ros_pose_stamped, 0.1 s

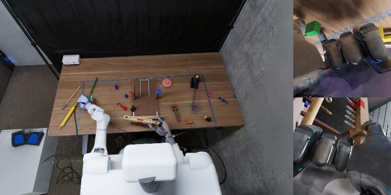R 334 -33 145, 23 96 14, -97 24 -2, 26, tips -60 -149 236, -58 -184 236, -27 -148 136, -6 -149 133, 15 -156 127. L 616 442 16, 49 -10 -86, 20 98 0, 28, tips -54 153 229, -53 189 229, -23 156 128, -4 159 124, 14 165 116. Camera -113 17 1304, 48 -2 -87, -4 -100 0
right_pose: {position: {x: 0.3337, y: -0.0326, z: 0.1447}, orientation: {x: -0.412, y: 0.513, z: 0.461, w: 0.596}}
right_gripper: {position: 0.0261}
right_thumb: {thumb_x: -0.0600, thumb_y: -0.1486, thumb_z: 0.2356}
right_index: {index_x: -0.0581, index_y: -0.1837, index_z: 0.2362}
right_middle: {middle_x: -0.0271, middle_y: -0.1483, middle_z: 0.1365}
right_ring: {ring_x: -0.0058, ring_y: -0.1494, ring_z: 0.1334}
right_little: {little_x: 0.0151, little_y: -0.1558, little_z: 0.1274}
left_pose: {position: {x: 0.6162, y: 0.4419, z: 0.0156}, orientation: {x: 0.095, y: 0.961, z: -0.025, w: 0.260}}
left_gripper: {position: 0.0276}
left_thumb: {thumb_x: -0.0539, thumb_y: 0.1534, thumb_z: 0.2285}
left_index: {index_x: -0.0529, index_y: 0.1889, index_z: 0.2286}
left_middle: {middle_x: -0.0229, middle_y: 0.1563, middle_z: 0.1282}
left_ring: {ring_x: -0.0045, ring_y: 0.1587, ring_z: 0.1236}
left_little: {little_x: 0.0136, little_y: 0.1651, little_z: 0.1162}

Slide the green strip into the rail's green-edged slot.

right_pose: {position: {x: 0.3336, y: -0.0326, z: 0.1448}, orientation: {x: -0.412, y: 0.512, z: 0.461, w: 0.596}}
right_gripper: {position: 0.0000}
right_thumb: {thumb_x: -0.0601, thumb_y: -0.1481, thumb_z: 0.2358}
right_index: {index_x: -0.0580, index_y: -0.1835, index_z: 0.2361}
left_pose: {position: {x: 0.6191, y: 0.4400, z: 0.0087}, orientation: {x: 0.095, y: 0.962, z: -0.026, w: 0.256}}
left_gripper: {position: 0.0296}
left_index: {index_x: -0.0528, index_y: 0.1887, index_z: 0.2286}
